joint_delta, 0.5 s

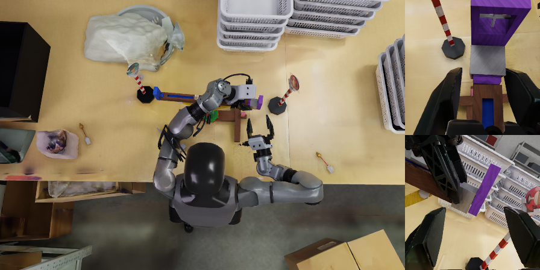R joints -60 -106 94 -51 34 -25 -61, 266 -161 250, 97 22 7, 17 -89 43, 59. L joints -108 11 -46 44 -28 50 -65, 329 -129 241, -1 -74 -67, -100 2 0, 41. Camera -48 9 1340, 21 2 -98, 10 -100 0

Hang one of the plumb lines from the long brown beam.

R555389527651528569783501 L500500500500500500500501
